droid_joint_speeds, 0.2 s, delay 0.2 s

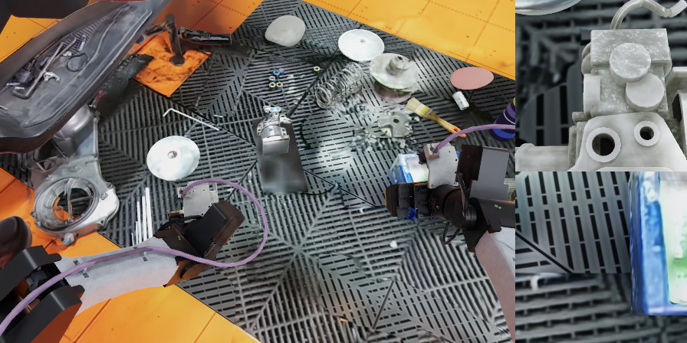R joints -5 80 64 -37 -9 -12, 370 -316 178, 60 10 -79, 17 -99 1, 93. L joints -44 100 52 -8 -41 -42, 352 127 68, 75 19 -63, 22 -98 -4, 65. Camera -2 -22 854, 51 3 -86, 6 -100 0

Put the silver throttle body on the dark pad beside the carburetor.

[0.00, 0.00, 0.00, 0.00, 0.00, 0.00, 0.00, 0.02, 0.00, 0.00, 0.01, 0.01, 0.02, 0.75]
